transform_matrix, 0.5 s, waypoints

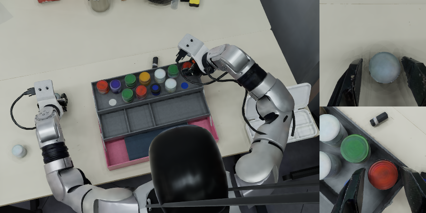R 384 -106 106, 40 40 -83, 70 -71 0, 41. L 403 307 27, 75 1 -66, 1 -100 1, 48. Camera -66 72 950, 37 -8 -92, -20 -98 0
right matrix: 0.587 0.704 0.400 0.384 0.580 -0.711 0.399 -0.106 0.565 -0.002 -0.825 0.106; gripper: 0.041
left matrix: 0.656 0.015 0.755 0.403 0.016 -1.000 0.006 0.307 0.755 0.009 -0.656 0.027; gripper: 0.048

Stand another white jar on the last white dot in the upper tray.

right matrix: 0.581 0.706 0.405 0.383 0.579 -0.708 0.404 -0.106 0.572 -0.001 -0.820 0.128
left matrix: 0.656 0.013 0.755 0.403 0.015 -1.000 0.004 0.307 0.755 0.009 -0.656 0.027; gripper: 0.022
